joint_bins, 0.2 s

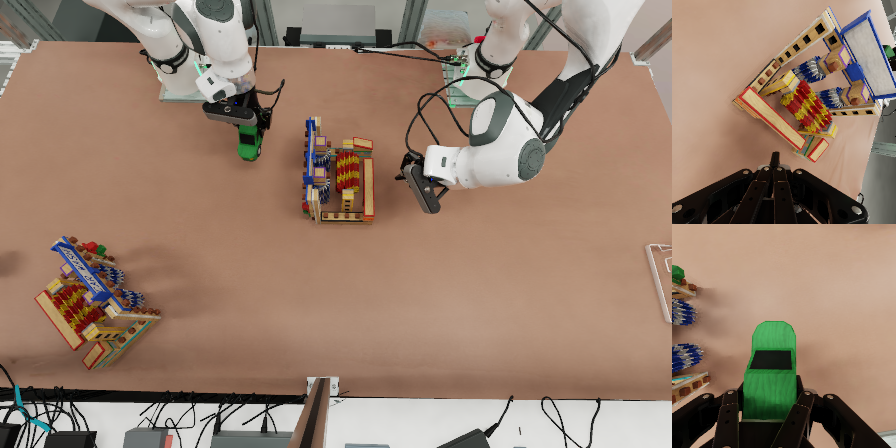R joints 5 -13 44 -152 4 144 53, 302 -223 163, 10 -5 -99, -15 -99 3, 57. L joints 20 21 -46 -122 -24 128 40, 443 194 172, -31 -48 -82, -67 -51 55, 0. Camera 839 24 935, -32 0 -95, -1 100 0

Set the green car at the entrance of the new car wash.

133 129 119 136 131 122 95 48 139 134 120 119 114 137 170 1
